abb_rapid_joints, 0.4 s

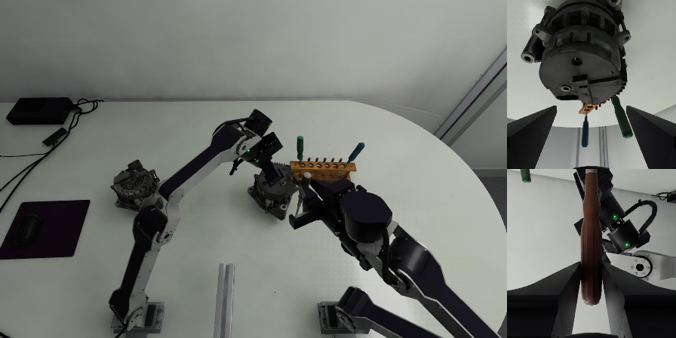R joints 47 44 62 -40 21 8, 220 -148 393, 85 40 -33, -42 91 1, 18. L joints -41 128 128 -58 15 22, 389 -100 213, 22 -52 -82, 92 39 0, 88. Camera -82 -33 888, 57 0 -82, 0 -100 0
T_ROB_R: MoveAbsJ [46.5,43.6,62.4,-39.5,20.5,8.3], vmax, fine, tool0;
T_ROB_R: g_MoveTo 18.3;
T_ROB_L: MoveAbsJ [-40.7,128.3,127.6,-57.7,14.6,22.2], vmax, fine, tool0;
T_ROB_L: g_MoveTo 87.8;

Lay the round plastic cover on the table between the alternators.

T_ROB_R: g_MoveTo 0.0;
T_ROB_L: MoveAbsJ [-40.7,128.6,126.1,-55.8,14.4,21.9], vmax, fine, tool0;
